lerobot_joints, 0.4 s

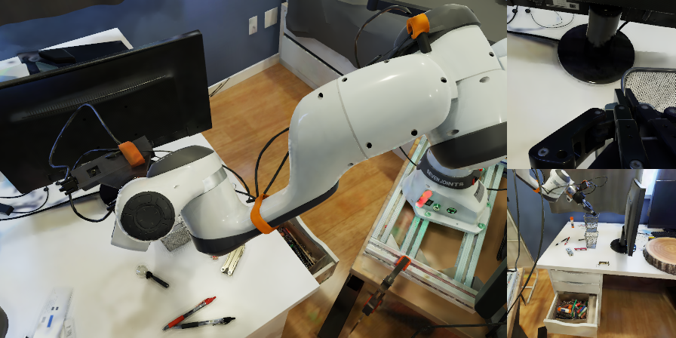R joints 86 49 -44 -89 -20 132 -89, 491 -563 239, -34 -63 -70, -91 40 9, 5. Camera 736 -97 877, -53 -35 -77, -55 84 0
{"j1.pos": 85.9, "j2.pos": 48.7, "j3.pos": -43.7, "j4.pos": -88.8, "j5.pos": -20.2, "j6.pos": 132.4, "j7.pos": -89.3, "grip.pos": 6}

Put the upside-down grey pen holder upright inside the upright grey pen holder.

{"j1.pos": 84.3, "j2.pos": 51.4, "j3.pos": -42.3, "j4.pos": -87.3, "j5.pos": -19.3, "j6.pos": 134.0, "j7.pos": -87.3, "grip.pos": 0}
